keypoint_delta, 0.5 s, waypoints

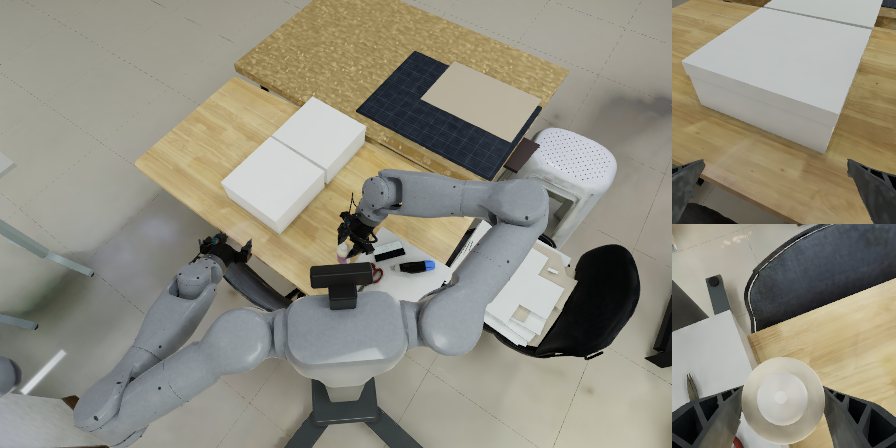R 7 1056 467, -42 87 -25, -50 1 87, 40. L -315 1089 520, 17 58 80, 98 -1 -21, 83. Camera 1267, -1 89 47, 100 2 0

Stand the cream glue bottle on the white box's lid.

R612498438498500517531499442
